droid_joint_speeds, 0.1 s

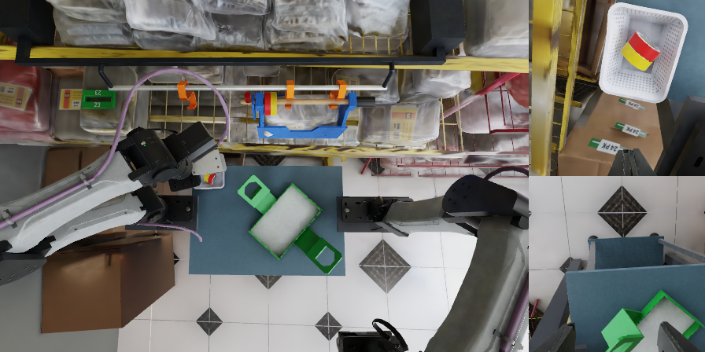R joints 150 85 88 -80 0 -29, -252 -166 235, -19 11 -98, 2 99 11, 43. L joints -54 62 45 -73 -5 22, 101 198 113, 8 5 -100, -97 -24 -9, 0. Camera 0 -4 775, 13 2 -99, 1 -100 -2

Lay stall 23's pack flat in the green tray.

[0.00, 0.00, 0.00, 0.00, 0.00, 0.00, 0.51, 1.63, -0.44, -0.04, -0.11, 0.06, 0.23, 1.00]
